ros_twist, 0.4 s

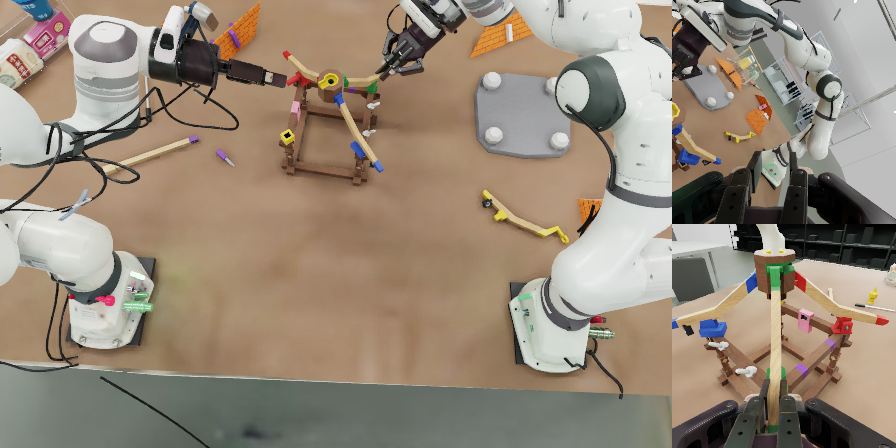R 524 -96 186, -52 68 -51, 79 62 2, 12. L 301 116 439, -6 -98 -19, -53 -13 84, 31. Camera -262 -6 1205, 35 0 -94, 5 -100 2

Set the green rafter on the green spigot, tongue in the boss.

right_twist: {linear: {x: -0.001, y: 0.000, z: 0.000}, angular: {x: 0.00, y: 0.00, z: -0.01}}
right_gripper: {position: 0.026}
left_twist: {linear: {x: 0.000, y: 0.000, z: 0.000}, angular: {x: 0.00, y: 0.00, z: 0.00}}
left_gripper: {position: 0.031}
